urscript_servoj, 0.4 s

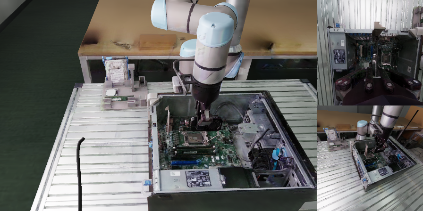R joints 67 -95 111 -105 -90 -114, 456 -45 229, -2 -1 -100, -100 -2 2, 16. Camera 981 -187 764, -75 3 -66, 3 100 0
servoj([1.1760, -1.6660, 1.9332, -1.8276, -1.5769, -1.9837])
rq_move(210)

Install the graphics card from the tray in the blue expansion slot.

servoj([1.1523, -1.5571, 2.1136, -2.1255, -1.5695, -2.0084])
rq_move(255)
